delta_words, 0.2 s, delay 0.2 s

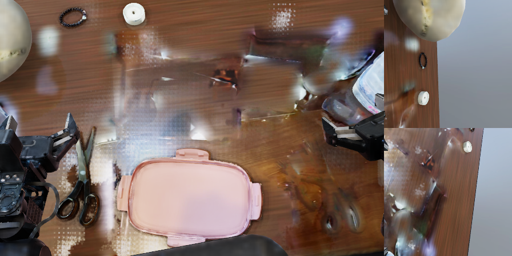R 272 663 270, -32 57 75, 92 -1 40, 107. L -312 674 270, -5 28 96, 100 2 4, 107. Camera 851, -3 94 33, 100 3 0

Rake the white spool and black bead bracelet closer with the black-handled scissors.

L right 5 down 41 near 37 tipnear 2 cw 2
